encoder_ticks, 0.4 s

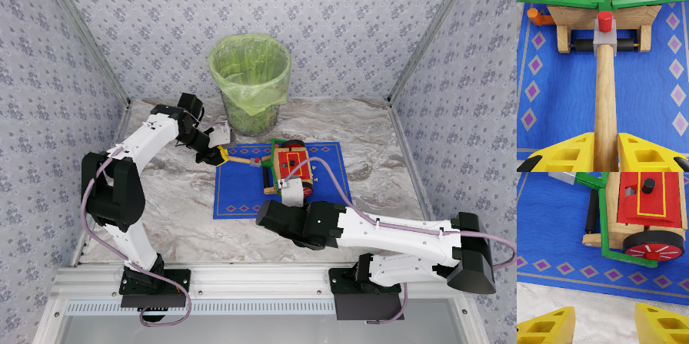R joints 72 73 55 -50 36 56, 175 -75 170, 66 11 -74, 15 -99 -1, 39. L joints -15 106 87 -58 36 68, 354 110 147, 1 -60 -80, -100 -5 2, 14. Camera -112 -2 853, 50 0 -87, 0 -100 -1
2869,2876,2671,1482,2461,2688,39,1875,3259,3033,1390,2457,2821,14

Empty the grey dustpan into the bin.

2869,2876,2671,1482,2461,2688,40,1860,3254,3035,1407,2454,2803,0
